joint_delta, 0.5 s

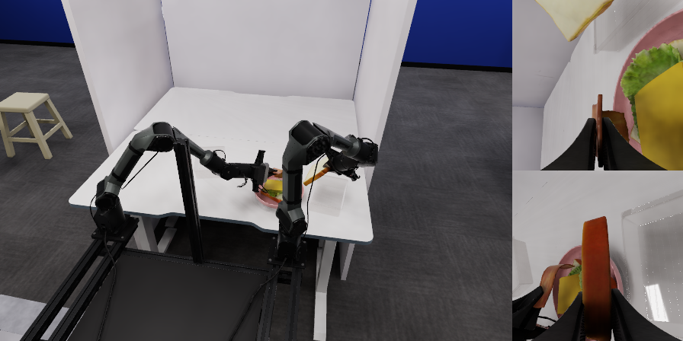R joints -53 88 -51 51 69 -57, 281 -416 193, 59 46 -67, -14 -76 -64, 17. L joints -60 132 -79 -22 -28 88, 316 -211 117, 59 -73 -36, -44 8 -89, 4. Camera -754 -336 912, 79 14 -59, 18 -98 0

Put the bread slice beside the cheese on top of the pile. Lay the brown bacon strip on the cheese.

R507494522518490491498 L484508520508458485531
